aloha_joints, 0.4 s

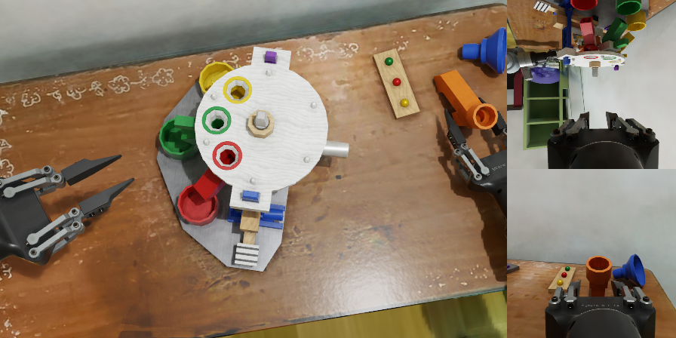R joints -46 31 -31 84 59 25 6, 585 -289 36, 92 33 -21, 34 -94 0, 50. L joints 28 -4 35 -113 109 17 -29, 445 145 264, 50 -85 -14, 86 51 0, 27. Camera 308 -7 864, 23 2 -97, 0 -100 -2
[0.480, -0.062, 0.616, -1.972, 1.905, 0.298, -0.506, 0.26, -0.807, 0.537, -0.533, 1.461, 1.032, 0.437, 0.100, 0.49]

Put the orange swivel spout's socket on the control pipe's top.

[0.480, -0.062, 0.616, -1.972, 1.905, 0.298, -0.506, 0.28, -0.787, 0.559, -0.531, 1.436, 1.031, 0.422, 0.090, 0.10]
